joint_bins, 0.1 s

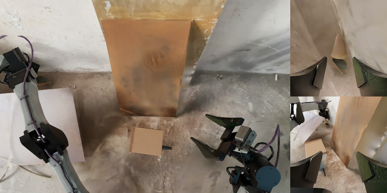R joints -16 66 22 71 -70 26, 286 -140 252, 55 82 16, 83 -56 -1, 86. L joints 29 157 155 -43 -25 -37, 551 589 82, 35 68 -65, 93 -32 17, 66. Camera 152 4 921, 34 5 -94, 2 -100 -5

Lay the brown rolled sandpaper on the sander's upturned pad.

128 128 128 128 128 128 255 128 128 127 128 128 128 196
